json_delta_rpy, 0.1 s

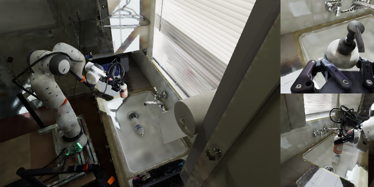R 460 188 180, 66 -43 -62, -52 -85 4, 65. Camera 132 -757 1091, 33 64 -70, 89 -46 0

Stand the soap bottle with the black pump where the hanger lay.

{"arm": {"position": {"x": 10.2, "y": 21.5, "z": -7.4}, "rotation": {"roll": -0.1, "pitch": -0.1, "yaw": 3.9}, "grip": 0.29}}
